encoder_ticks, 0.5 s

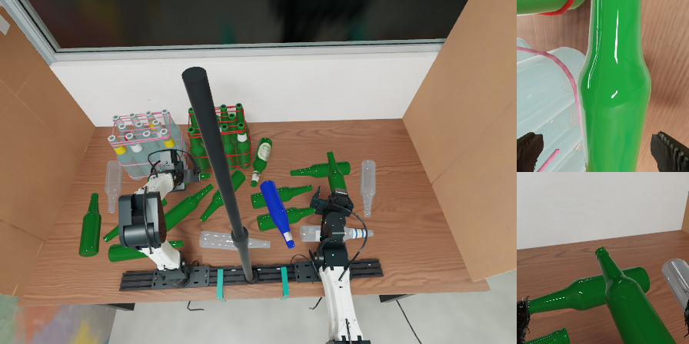R joints -1 2 0 -2 14 1, 235 -299 190, 96 -28 -5, -28 -96 1, 92. L joints 4 93 53 -15 -6 90, 394 300 93, 56 15 -82, -82 -5 -57, 73. Camera -200 -23 1008, 55 -1 -84, -4 -100 -1
2037,2070,2051,2024,2208,2064,92,2092,3109,2646,1881,1981,3073,73

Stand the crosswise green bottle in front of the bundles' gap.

2037,2070,2051,2024,2208,2064,92,2102,3109,2626,1889,1980,3073,74
